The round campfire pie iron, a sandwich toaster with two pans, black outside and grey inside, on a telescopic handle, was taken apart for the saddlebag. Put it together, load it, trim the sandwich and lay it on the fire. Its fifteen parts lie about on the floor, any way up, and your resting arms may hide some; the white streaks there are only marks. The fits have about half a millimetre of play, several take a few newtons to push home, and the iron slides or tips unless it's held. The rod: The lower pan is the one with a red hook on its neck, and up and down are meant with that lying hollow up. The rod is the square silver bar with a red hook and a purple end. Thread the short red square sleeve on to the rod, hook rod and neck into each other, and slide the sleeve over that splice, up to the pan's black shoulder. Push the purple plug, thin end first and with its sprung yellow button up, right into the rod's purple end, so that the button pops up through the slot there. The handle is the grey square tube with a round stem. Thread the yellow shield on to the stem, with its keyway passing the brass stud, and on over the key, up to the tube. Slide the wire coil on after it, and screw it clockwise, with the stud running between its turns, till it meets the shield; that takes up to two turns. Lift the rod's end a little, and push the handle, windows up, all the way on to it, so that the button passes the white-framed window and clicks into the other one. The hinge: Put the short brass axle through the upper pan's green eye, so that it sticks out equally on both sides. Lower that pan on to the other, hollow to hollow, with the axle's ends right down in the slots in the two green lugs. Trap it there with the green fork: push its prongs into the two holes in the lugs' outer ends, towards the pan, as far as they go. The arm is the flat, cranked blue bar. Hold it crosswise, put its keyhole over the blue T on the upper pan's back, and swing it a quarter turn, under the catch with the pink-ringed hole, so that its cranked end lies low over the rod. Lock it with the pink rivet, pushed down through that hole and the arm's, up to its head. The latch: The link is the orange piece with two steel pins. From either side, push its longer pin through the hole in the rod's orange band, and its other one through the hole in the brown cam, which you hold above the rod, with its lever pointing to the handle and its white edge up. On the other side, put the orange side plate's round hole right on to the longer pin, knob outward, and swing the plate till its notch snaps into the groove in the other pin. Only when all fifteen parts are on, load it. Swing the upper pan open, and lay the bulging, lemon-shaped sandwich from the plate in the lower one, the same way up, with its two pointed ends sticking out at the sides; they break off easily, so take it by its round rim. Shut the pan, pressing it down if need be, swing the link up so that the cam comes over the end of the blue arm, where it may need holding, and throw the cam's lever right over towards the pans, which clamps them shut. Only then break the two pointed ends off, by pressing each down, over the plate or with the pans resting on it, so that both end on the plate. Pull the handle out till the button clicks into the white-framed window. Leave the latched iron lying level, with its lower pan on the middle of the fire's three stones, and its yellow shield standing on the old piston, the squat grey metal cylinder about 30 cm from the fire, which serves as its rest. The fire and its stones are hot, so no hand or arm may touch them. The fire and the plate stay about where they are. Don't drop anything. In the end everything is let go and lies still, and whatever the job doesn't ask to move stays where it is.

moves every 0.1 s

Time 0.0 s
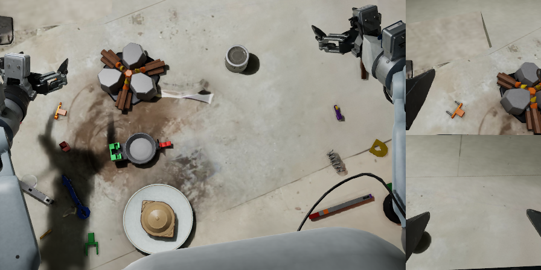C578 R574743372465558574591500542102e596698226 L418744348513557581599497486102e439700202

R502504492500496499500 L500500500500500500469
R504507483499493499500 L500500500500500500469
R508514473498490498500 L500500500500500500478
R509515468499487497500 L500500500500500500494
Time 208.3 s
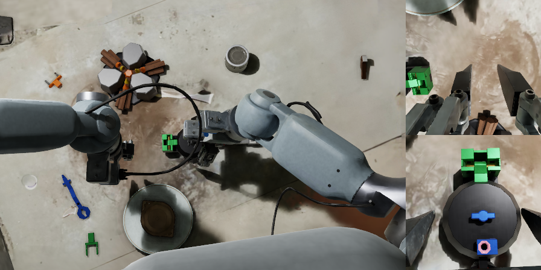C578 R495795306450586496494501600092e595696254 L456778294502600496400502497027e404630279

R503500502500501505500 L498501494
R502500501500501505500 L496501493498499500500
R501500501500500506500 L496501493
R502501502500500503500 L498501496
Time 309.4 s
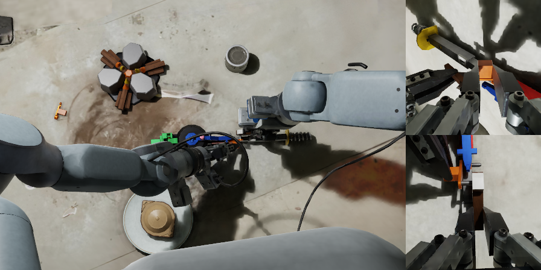C578 R535792314475597497494501600011e613653296 L526794307565568534429571495015e425668276

hold
hold
R500500497
R500500495
R501500494
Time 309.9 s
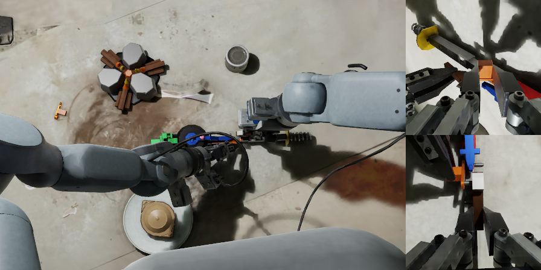C578 R535792313475597497494501600011e613653296 L526794307565568534429571495015e425668276

R500500494
R500500494
R500499493
R500500495
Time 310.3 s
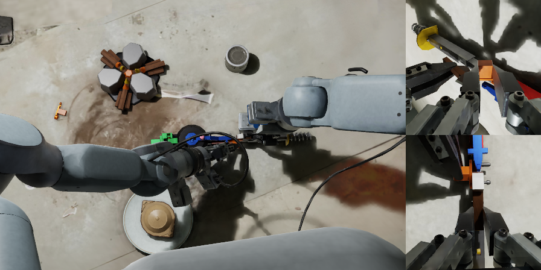C578 R535792311475597497494501600011e614653295 L526794307565568534429571495015e425668276

R500500498e499496503
Re499496503
hold
hold
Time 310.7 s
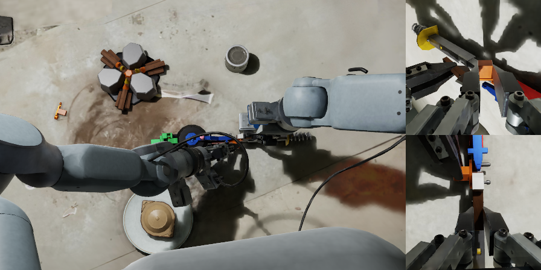C578 R535792311475597497494501600011e613652296 L526794307565568534429571495015e426668276

hold
R501501499500500502490 L500501501500500504490
R501503499500500504490 L500501500500500508490
R501503500500500505490 L501501500500500509490
R501503499500500505490 L501501500500500509490
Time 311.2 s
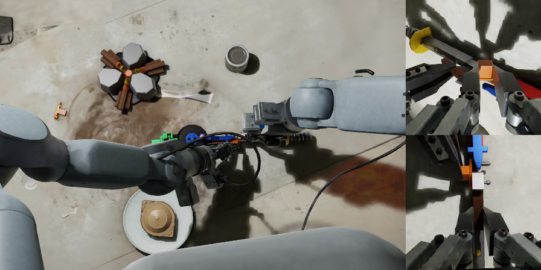C578 R536793311470595498494500600011e615652295 L527794307558575533422563494015e428666279

R501502499500500503514 L500501500500500505514
R500501499500500501513 L499500499500500501513e498501498
R499500500500500500511 L499500500500500500511
L498502497
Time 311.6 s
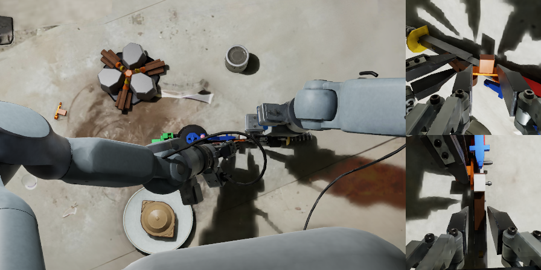C578 R536793311468595497494501600022e616652294 L527794308556576534421561495026e428665279

L499502496
R499499501 L499502497
R499499501 L498502497
R502490502 L495492495
R506481503 L492483494
R507476504 L492476494
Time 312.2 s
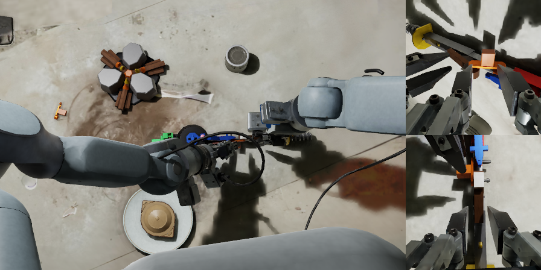C578 R538789311468595497494501600023e618650293 L525789307556576534421561494027e425662280

R506475502 L493474492
R503485501 L494470492
R500495501 L494468493
L497480495
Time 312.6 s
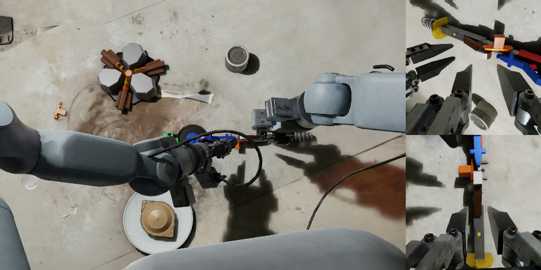C578 R539784311468595497494501600023e621646292 L523778306556576534421561494027e419654281

L499483495
L498481495
L499480497
L500484497
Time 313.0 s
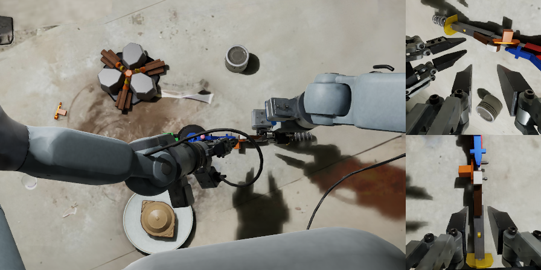C578 R539784311468595497494501600023e621646293 L523771305556576534421561495027e416649282

L499489498
L499491498e493497497
Re498497504 L499492498e493498496
Re497496504 L500492497
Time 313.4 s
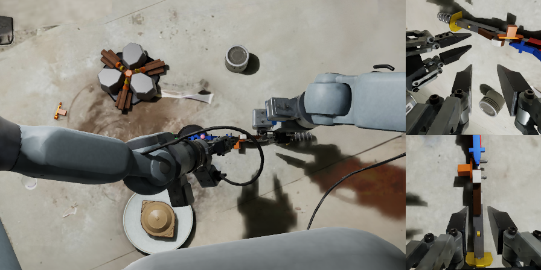C578 R540784311469595498494501600023e621645293 L522767305556576534421561494027e414647281

L500493497
L499493498
L499493497
R498499500 L499496497
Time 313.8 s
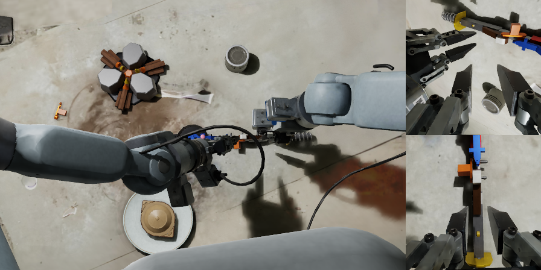C578 R539784311468595498494501600023e621645293 L523764305556576534421561495027e413646281

L499499498
L499501498
L499501498
L499500498
L499500498
L499501498
L499501498
L499501498
L499501498
L499501498
L499501498
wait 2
L499501499e500500500
L496503498498499501500e500499500
L492506498496497501500e500498500
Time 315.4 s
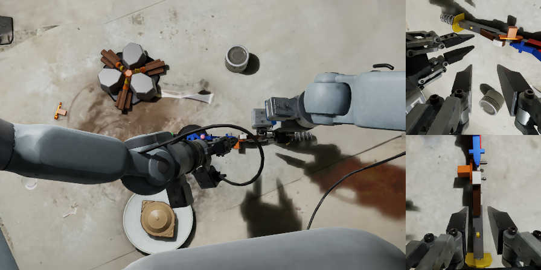C578 R539784311468595498494501600023e621645294 L521765304555577532421560492027e413645281

L488508499495496502500e499497500
L484510499494495503500e498496500
L480512499493494503500e498495501
L477513498492493503500e498494501
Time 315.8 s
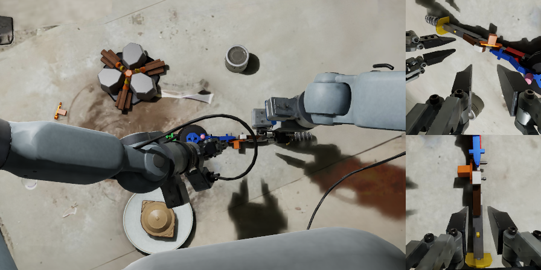C578 R539784311468595498494501600023e621645294 L515769301550582528420556479027e412644281

L474514497491491503500e497493500
L472514497490490503500e497493500
L469515496489489503500e496492500
L468514497489487503500e496491500
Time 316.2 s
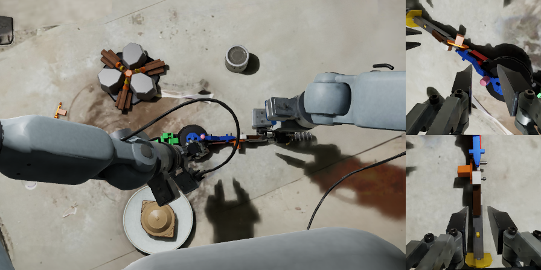C578 R539784311468595498494501600023e621645294 L504775297544588521424548457027e410641281

L467513496488486504500e496491501
L466511496488485503500e496490500
L466510498488484503500e495489500
L465509498488482503500e495489500
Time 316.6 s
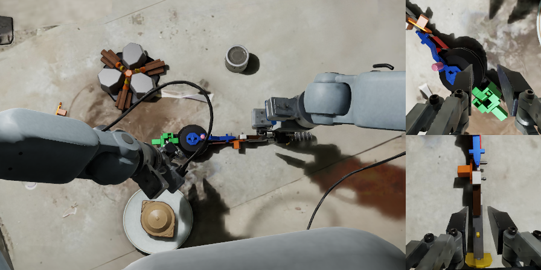C578 R539784311468595498494501600023e621645294 L490779293537592512436535431027e409637281

L467507500489481502500e496489500
L466506500489480502500e495488499
L466505502490479502500e495488499
L467503506491478501500e495488499
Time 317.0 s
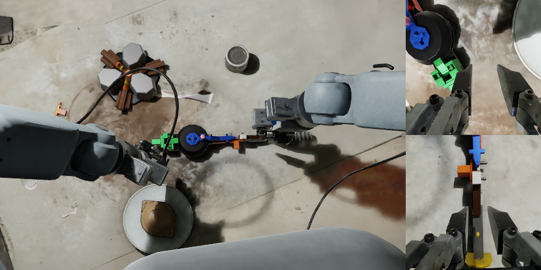C578 R539784311468595498494501600023e621645294 L478782291533594506461520410027e407632281

L468502507491477501500e495488499
L467501511492476501500e495488498
L468499513493476501500e495488498
L467499516495475501500e495488498
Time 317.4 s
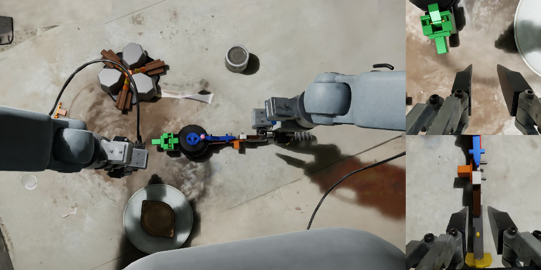C578 R539784311468595498494501600023e621645294 L466781293532595506497507400027e405627280

L468498518496474501500e495488498
L466498519496475501500e495489497
L466497522498475501500e495489497
L464496523499475501500e496489497
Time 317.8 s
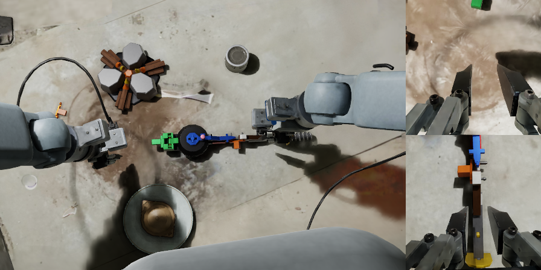C578 R539784311468595498494501600023e621645294 L453780300528595512535501406027e403623279

L464496522499475500500e496489497
L462496524500475501500e496490497
L462495524501477502500e496490497
L462494523502478502500e496490497
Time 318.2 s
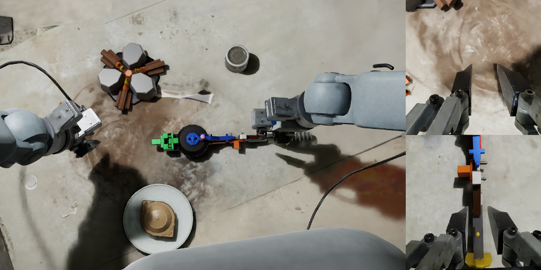C578 R539784311468595498494501600023e621645294 L438779307522595520567500425027e401619277

L462494522502478501500e497491497
L462494520502480501500e497492497
L463493519502481502500e497492497
L465493517502482502500e497493497
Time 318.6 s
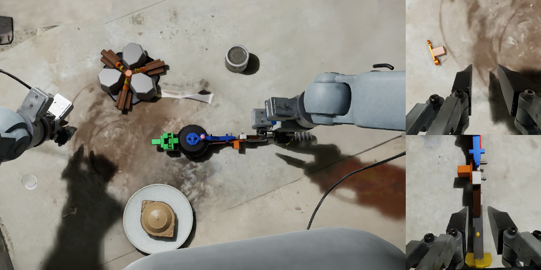C578 R539784311468595498494501600023e621645294 L424776314514595527586502449027e400616276

L468493515503484502500e498494498
L469494513503486502500e498494498
L473494511502488501500e498495498
L476495510502490501500e498496498
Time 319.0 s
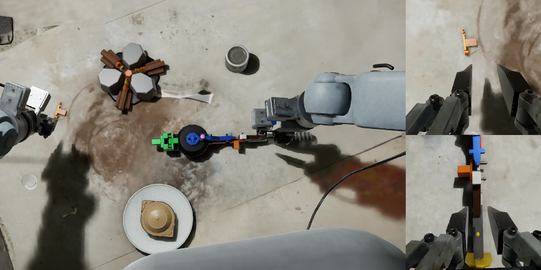C578 R539784311468595498494501600023e621645294 L413774317506594532594505468027e399614275

L481495509502492501500e499497499
L486497506501494501500e499498499
L491497505501497501500e499498499
L495498503e500499500
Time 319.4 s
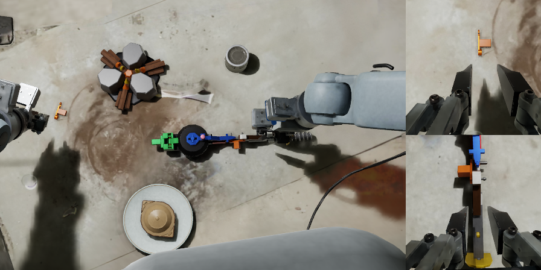C578 R539784311468595498494501600023e621645294 L408773319503594534596506474027e398613275

L497499502
L498500502
L498500502
L498499502
L499499502
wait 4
L499510501
L500520500
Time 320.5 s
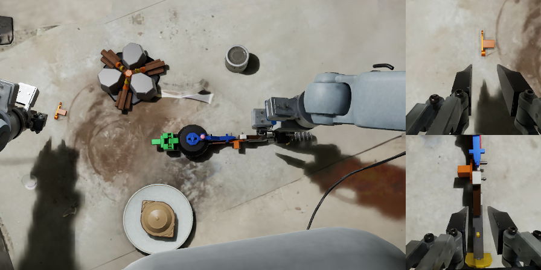C578 R539784311468595498494501600023e621645294 L407775319503594534597506475027e399615275

L502525500
L502523502
L501519503
L501516502
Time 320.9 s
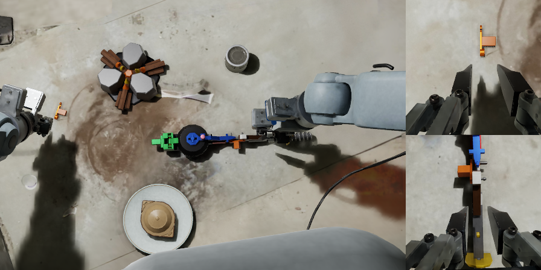C578 R539784311468595498494501600023e621645294 L408784319503594534597506475027e401623277

L501512503
L501510504
L501508505
L501508503
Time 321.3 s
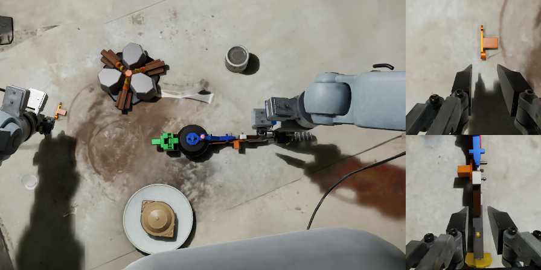C578 R539784311468595498494501600023e621645294 L408788321503594534597506475027e402627278

L502507503
L502507502
L502506503
L501504501
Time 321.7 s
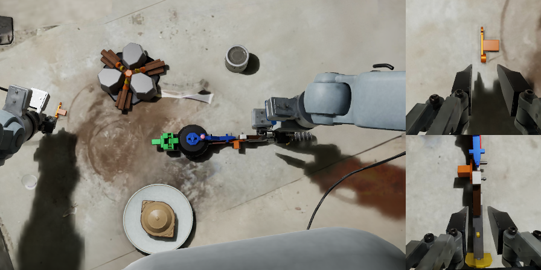C578 R539784311468595498494501600023e621645294 L408790322503594534597507475027e403630278

hold
hold
hold
L501508501
L501514502
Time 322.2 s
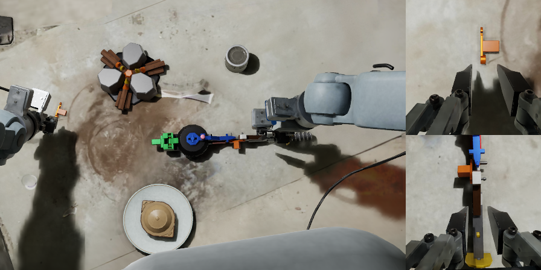C578 R539784311468595498494501600023e621645294 L408791322503594534597506475027e404631279

L500513502
L499510503
L499509504
L500508503
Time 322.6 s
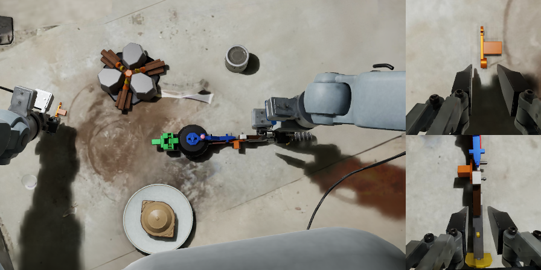C578 R539784311468595498494501600023e621645294 L408796323503594534596506474027e406636279

L500507503
L500507503
L500507503
L500504502
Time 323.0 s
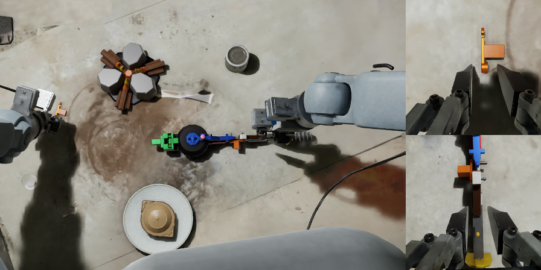C578 R539784311468595498494501600023e621645294 L408799324503594534596506475027e407639279

L500503501
L500503500
L500502499500499500473
L500500500500499500473
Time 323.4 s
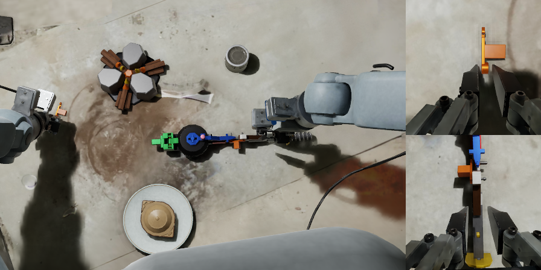C578 R539784311468595498494501600023e621645294 L408800324503594534597506475011e407640279

L500500500500500500485
L500500500500500500495
L500500500500500500495
L500500500500500500495
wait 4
R499490501498501501500 L500490500
R498479501497502501500 L500480500
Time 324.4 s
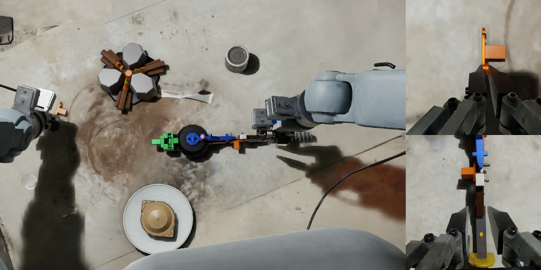C578 R539781311468595496495503600023e621644294 L408797325503594534597506475007e406637279

R496477506492505503500 L498473499
R491480507487508505500 L499472497
R493484514487509505500 L502471497
R493486513486509505500 L506471497500500499495
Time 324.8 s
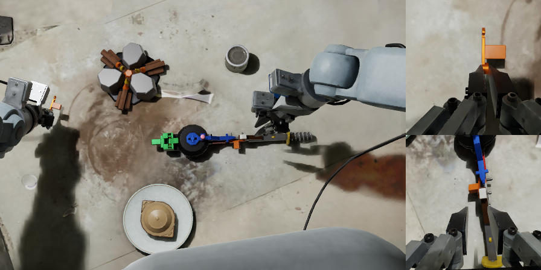C578 R535773311461590480504523597023e621642295 L409786325503594535597506475007e403627279

R495488512487509505500 L517476494503502498495
R495488513488509504500 L527480491505503498495
R498492510492506503500 L525488489503502498495
R498494508493505502500 L526493491503502497495
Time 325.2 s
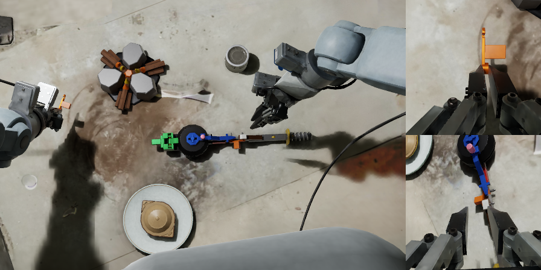C578 R532768314453583470512539591023e618643296 L418779324506591540596506472007e402620278

R497493506491506503500 L530494492505503497495
R496492507491507503500 L537495490506503497495
R500497506495504501500 L526498492503502498495
R499496505494504502500 L527498491503502498495
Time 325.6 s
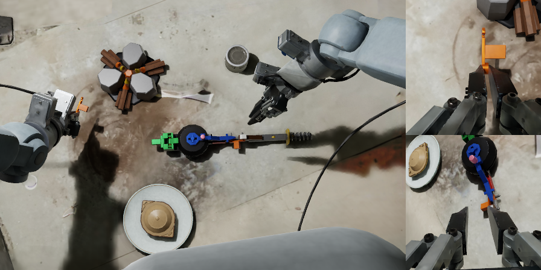C578 R530765315448578464517550585023e617644297 L428777322509588547595506470007e403621279

R496493504491506503500 L530495494506503498495
R497493507491506503500 L540497488505504496495
R499496505495504501500 L524499491503502498495
R499497505494504501500 L525498492503502498495
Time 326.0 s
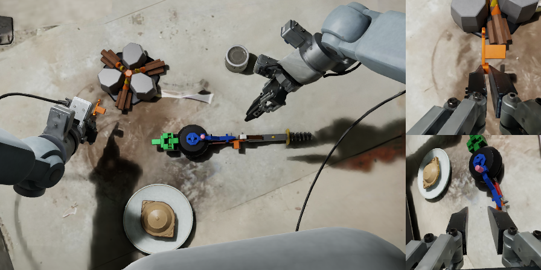C578 R529762316443571459520560577023e614646298 L440775321513584553594506466007e405624281

R497493504491506503500e491501506 L532495493505503497495
R497493507491507503500e491502506 L540495489506504496495
R502497505495503501500 L524498492503502498495e497511496
R498498504494504501500 L524499491503502498495e494513494
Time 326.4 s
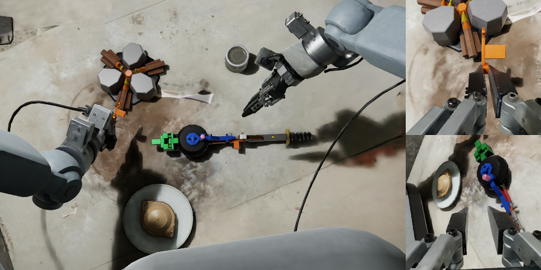C578 R527759318438565456522568570023e612646300 L451774319518580557592506462007e407628282

R494496501491505502500 L528495494506502498495
R493496502490506503500 L538496489505503497495
R497498503494504502500 L526497492503502497495e496513494
R496506499 L524497492503502497495e492516490
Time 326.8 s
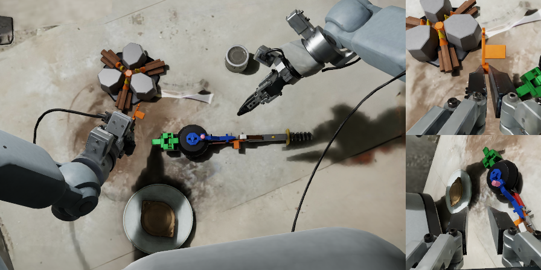C578 R524757318433557453524577559023e608650301 L464772318522574563591507459007e408634281

R490509495e493502504 L526496493505501498495
R486510492499501500500e491503504 L538495491506503497495
R494507494 L526498493503503498495e497516493
R499503498 L523498492503502498495e493518488
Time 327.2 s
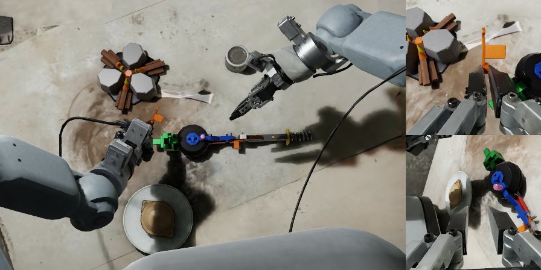C578 R520760316432557453525577559023e606651301 L475770316526569568590508456007e409641280

L527495494505501497495
L538496491505503496495
L524497494504502498495e501517493
L522498494504502498495e498519489
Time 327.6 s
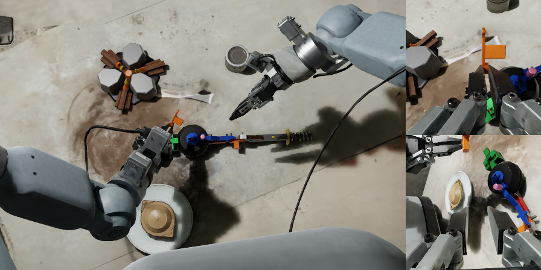C578 R520760316432557453525577559023e606651302 L487768314531562572588509454007e412649279

Re496495504 L525497494505502498495
Re496495505 L535496492506503497495
R502500501 L523497495504502498495
L519499496503501499495e501516491
